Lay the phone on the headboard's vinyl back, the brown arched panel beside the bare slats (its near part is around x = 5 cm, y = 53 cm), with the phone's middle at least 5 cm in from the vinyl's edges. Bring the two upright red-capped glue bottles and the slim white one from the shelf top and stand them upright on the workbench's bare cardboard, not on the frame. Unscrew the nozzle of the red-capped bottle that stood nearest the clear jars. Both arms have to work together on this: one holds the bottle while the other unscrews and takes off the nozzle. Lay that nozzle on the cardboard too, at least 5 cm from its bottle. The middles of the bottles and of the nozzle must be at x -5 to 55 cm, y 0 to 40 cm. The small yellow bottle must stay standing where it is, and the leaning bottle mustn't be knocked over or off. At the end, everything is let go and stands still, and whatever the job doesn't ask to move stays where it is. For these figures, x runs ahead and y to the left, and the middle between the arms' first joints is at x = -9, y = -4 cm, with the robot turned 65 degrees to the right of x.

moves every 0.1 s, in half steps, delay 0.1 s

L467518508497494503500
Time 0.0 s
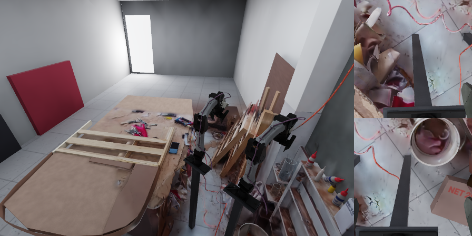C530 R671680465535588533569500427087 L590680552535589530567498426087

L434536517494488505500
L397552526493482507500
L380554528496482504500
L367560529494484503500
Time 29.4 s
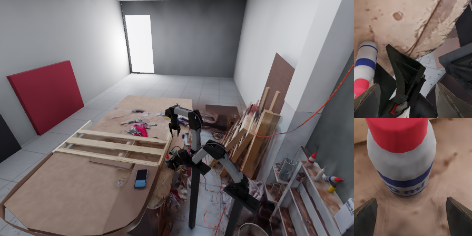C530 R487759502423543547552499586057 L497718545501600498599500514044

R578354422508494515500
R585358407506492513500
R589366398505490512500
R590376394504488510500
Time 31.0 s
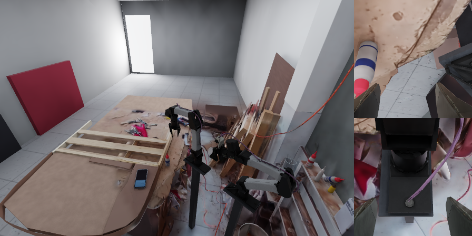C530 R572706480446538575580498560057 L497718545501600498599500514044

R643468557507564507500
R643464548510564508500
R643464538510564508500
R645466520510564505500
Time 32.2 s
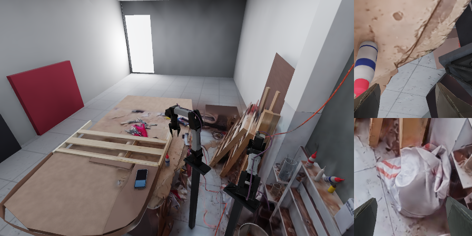C530 R652704485551538577584498445057 L497718545501600498599500514044

R635476443510554496500
R632478437507552496500
R634478433509552495500
R632480429509550495500
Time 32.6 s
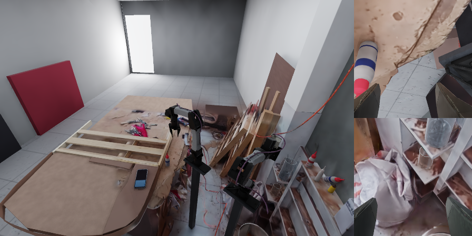C530 R678705474574538555561498421057 L497718545501600498599500514044

R631484424507548493500
R630486420507548493500
R630484420507546493500
R627486420507544493500
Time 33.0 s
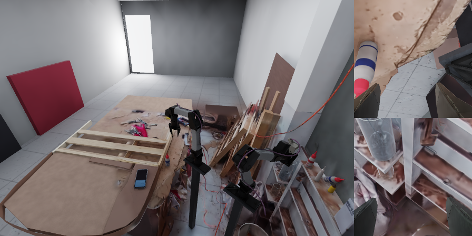C530 R702709461586539533537497407057 L497718545501600498599500514044

R626486421507542493500
R611484429506536492500
R597482437506532492500
R576478450508526490500
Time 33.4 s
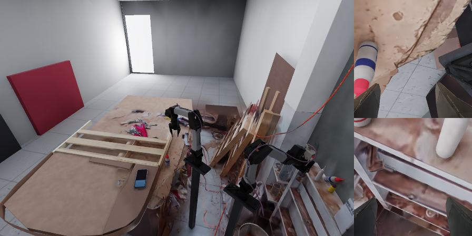C530 R723713448591540514516497401057 L497718545501600498599500514044

R566474459506522489500
R539470478506516489500
R520466493508510490500
R507462502508506490500
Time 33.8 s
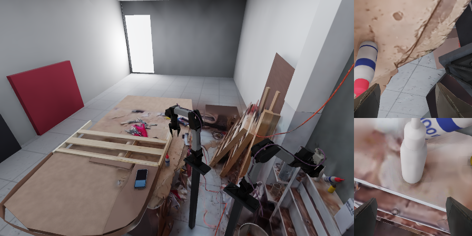C530 R733715441592540505507496400057 L497718545501600498599500514044

R506460503506504489500
R503464503506504492500
R503466503506504492500
R501468504506504492500
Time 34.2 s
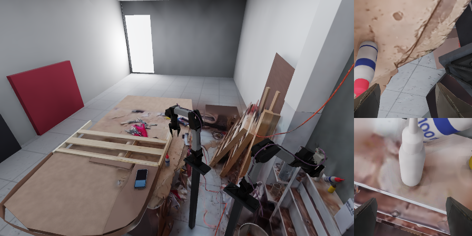C530 R734713441592539504505498400057 L497718545501600498599500514044

R498474504505502493500
R498476504502500493500
R498480504
R498488504
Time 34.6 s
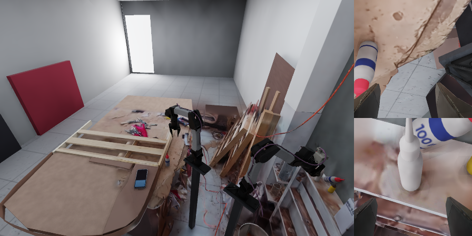C530 R734711440593536503504499400057 L497718545501600498599500514044

R498496504
R499502501
hold
R518518502
R538534503
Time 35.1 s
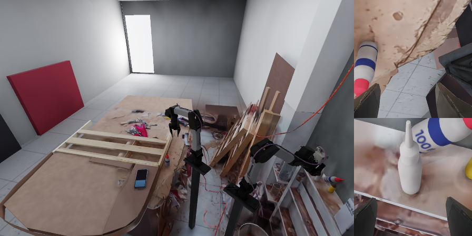C530 R734710440594535503503499400057 L497718545501600498599500514044

R552552507
R554574506498498510500
R548568505498498510500
R542556505498498507500
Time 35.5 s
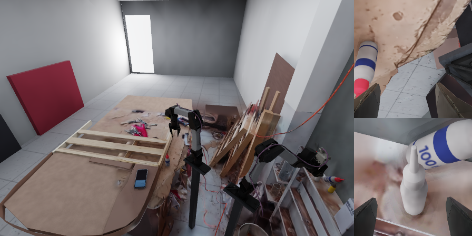C530 R742714442594534503503500400057 L497718545501600498599500514044

R537546502
R531544502
R520538498
R511532498
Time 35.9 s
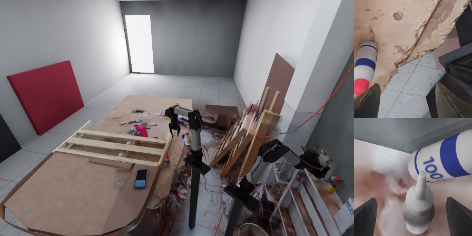C530 R747718443594534503503500400057 L497718545501600498599500514044

R507526496
R507526496
R506526497
R506528497
R503524497
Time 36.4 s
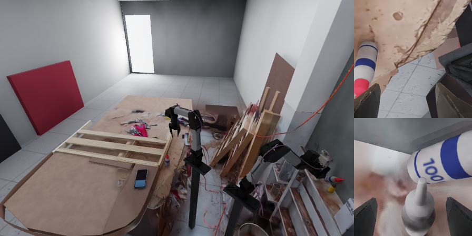C530 R748719442594534503503500400057 L497718545501600498599500514044

R501514499
hold
hold
hold
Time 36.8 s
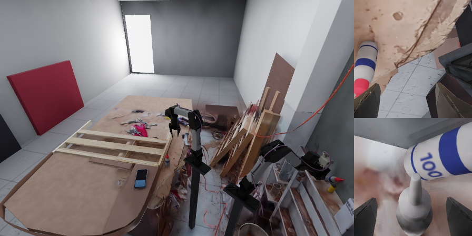C530 R748722442593536502503499400057 L497718545501600498599500514044

R501502501500498500460
R500502500500500500460
R500502500500500500461
R500500500500500500476
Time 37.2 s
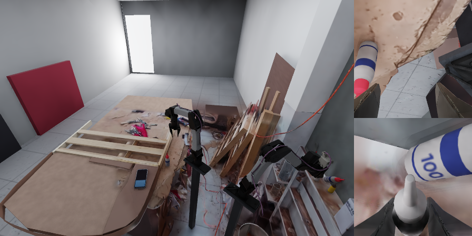C530 R748722442593536503504499400024 L497718545501600498599500514044

R500500500500500500477
R500500500500500500477
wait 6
R484474501
R469448501
R434430519500492500490
R406414539502486493490
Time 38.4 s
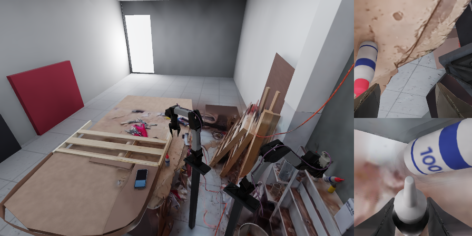C530 R746720442592539503504499400024 L497718545501600498599500514044

R372420564502476493490
R348442591502466496490
R336462599501460499490
R334470596500458500490
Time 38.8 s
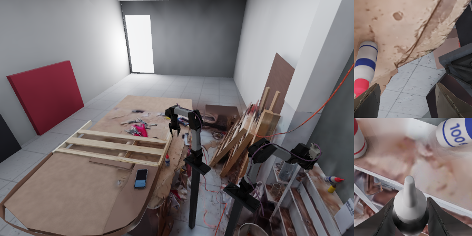C530 R726708451592536514516499401024 L497718545501600498599500514044

R333476589500454500490
R333480586500452497490
R329488582500448497490
R327494581500444500490
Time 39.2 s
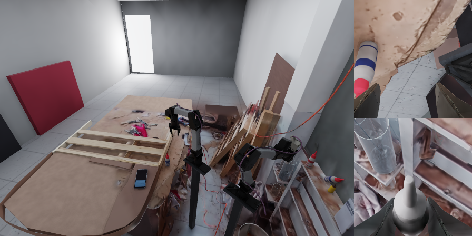C530 R699703466586535537540499408024 L497718545501600498599500514044

R328500575500440500490
R328502572500438500490
R323508566500434500490
R323512560499434501490
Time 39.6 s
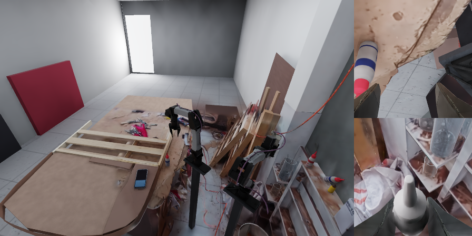C530 R667700481565535568572499431024 L497718545501600498599500514044

R320514552499432501490
R322516545499430501490
R321518532499428501490
R322524524496428501490
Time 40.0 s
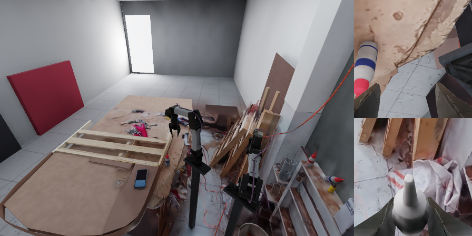C530 R640698489536533587592499462024 L497718545501600498599500514044

R318524508496426501490
R321526492496424501490
R326526471497426500490
R328528456497424500490
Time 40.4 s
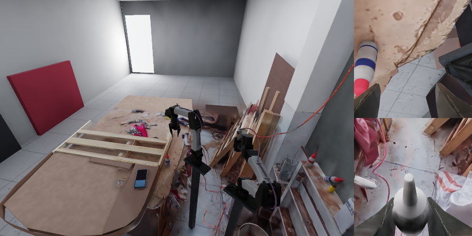C530 R608699492493533594600499507024 L497718545501600498599500514044

R332530436496424498490
R337532424496426498490
R340532418499428499490
R345534419499434499490
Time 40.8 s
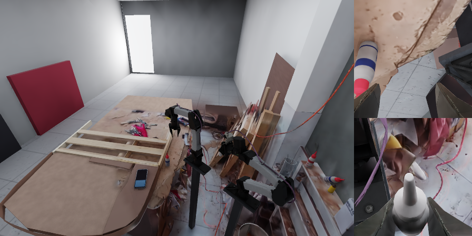C530 R577700482450533580585499553024 L497718545501600498599500514044

R351544419494440497490
R355554421495446494490
R353560436495454494490
R352566450493462493490
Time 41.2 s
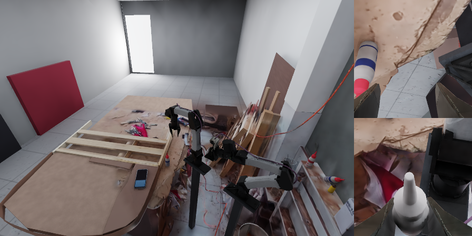C530 R548702469422530554557499582024 L497718545501600498599500514044

R354578481495472491490
R353570504495480494490
R350552531499488499490
R346540542500492503490
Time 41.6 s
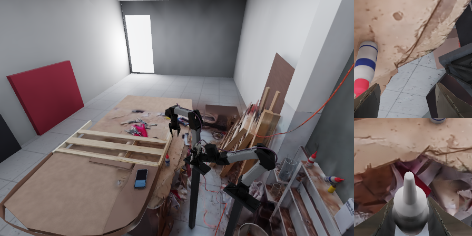C530 R518718469416537540543499590024 L497718545501600498599500514044

R350544552
R354548556
R360548557
R364548558500500503490
